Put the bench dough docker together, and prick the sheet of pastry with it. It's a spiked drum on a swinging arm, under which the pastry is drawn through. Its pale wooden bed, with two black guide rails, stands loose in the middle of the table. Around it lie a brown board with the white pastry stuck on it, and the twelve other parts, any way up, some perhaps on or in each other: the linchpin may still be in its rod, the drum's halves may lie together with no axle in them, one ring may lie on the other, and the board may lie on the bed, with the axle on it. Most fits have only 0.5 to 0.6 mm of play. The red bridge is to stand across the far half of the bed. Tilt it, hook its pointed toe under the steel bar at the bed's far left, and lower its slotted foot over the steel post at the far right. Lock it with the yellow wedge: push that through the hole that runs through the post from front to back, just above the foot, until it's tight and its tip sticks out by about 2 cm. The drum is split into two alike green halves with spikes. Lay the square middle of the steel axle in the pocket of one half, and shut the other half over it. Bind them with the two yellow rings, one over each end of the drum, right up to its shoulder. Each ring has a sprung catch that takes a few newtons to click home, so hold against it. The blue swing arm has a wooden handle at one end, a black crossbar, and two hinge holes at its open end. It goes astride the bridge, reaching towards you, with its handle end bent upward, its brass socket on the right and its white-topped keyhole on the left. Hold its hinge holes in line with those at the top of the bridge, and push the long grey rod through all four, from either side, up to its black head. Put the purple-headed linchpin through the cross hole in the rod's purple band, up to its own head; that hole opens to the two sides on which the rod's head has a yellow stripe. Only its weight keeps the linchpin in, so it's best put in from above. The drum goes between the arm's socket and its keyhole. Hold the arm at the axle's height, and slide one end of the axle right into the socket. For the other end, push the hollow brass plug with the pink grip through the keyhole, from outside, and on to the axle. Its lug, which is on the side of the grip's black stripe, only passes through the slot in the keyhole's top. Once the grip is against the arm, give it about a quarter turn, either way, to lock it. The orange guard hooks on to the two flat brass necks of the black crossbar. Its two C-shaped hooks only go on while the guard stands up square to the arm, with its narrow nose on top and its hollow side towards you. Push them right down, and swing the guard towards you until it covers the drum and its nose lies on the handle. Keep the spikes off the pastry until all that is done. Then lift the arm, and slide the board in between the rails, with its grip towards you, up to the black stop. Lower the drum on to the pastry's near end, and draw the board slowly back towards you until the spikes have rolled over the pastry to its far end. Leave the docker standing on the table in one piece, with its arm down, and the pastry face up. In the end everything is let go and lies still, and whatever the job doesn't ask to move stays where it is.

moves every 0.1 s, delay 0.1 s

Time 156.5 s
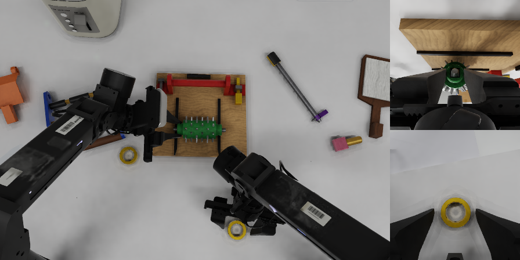C576 R527687238487586451404500527062 L493678294575566498502501600028

R499500501500500501460
R499500501500500501460
R500500500500500501460
R500500500500500500460
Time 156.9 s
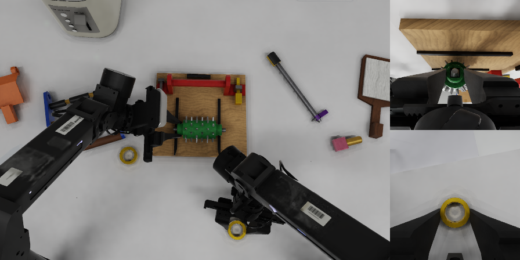C576 R527687238486586451404500527042 L493678294575566498502501600028

R500500500500500500460
R500500500500500500460
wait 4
R500495500
R500490500
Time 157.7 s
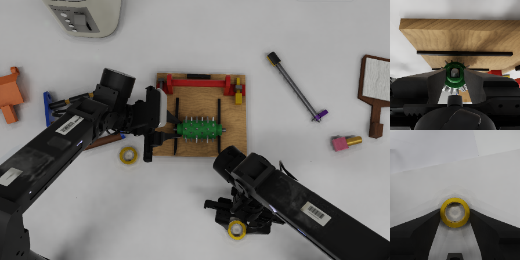C576 R527686238486586451404500527042 L493678294575566498502501600028

R500480500
R501473499500499500490
R499478503500497505490
R498485506500494509490
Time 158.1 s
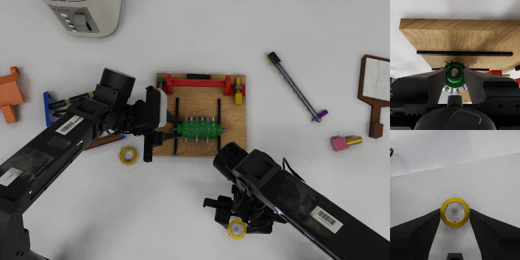C576 R526679239485587452404498526042 L493678294575566498502501600028

R495492511502491514490
R492496514504489517490
R491498516506488518490
R490498518507488519490
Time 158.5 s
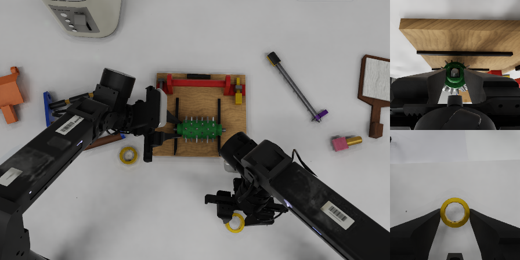C576 R524677244475585453403480516042 L493678294575566498502501600028

R491497518508488519490
R491497519508488519490
R492497519509487518490
R492497520510487518490
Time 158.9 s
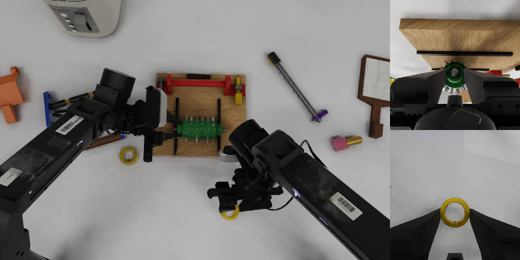C576 R522676251462582456409458500042 L493678294575566498502501600028

R493496520511488518490
R493496520512488518490
R493495520513488517490
R494495521513488517490
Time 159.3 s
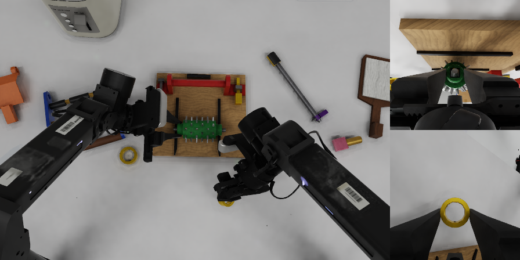C576 R520676258452579461421442481042 L493678294575566498502501600028

R495494521514489517490
R496494521514489517490
R496493521515489516490
R496493521516489516490
